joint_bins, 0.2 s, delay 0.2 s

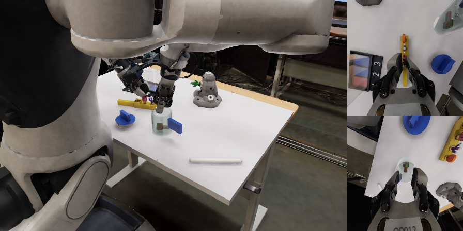R joints -4 -47 -18 -117 -24 -42 59, 277 -80 84, -13 22 -97, 86 50 -1, 32. L joints 21 -43 17 -111 24 2 -29, 356 66 53, 23 -53 -82, -91 -41 0, 7. Camera -253 -539 490, 67 52 -53, 61 -79 0

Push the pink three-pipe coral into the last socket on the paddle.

128 128 128 128 128 128 128 67 129 128 129 128 129 129 129 0
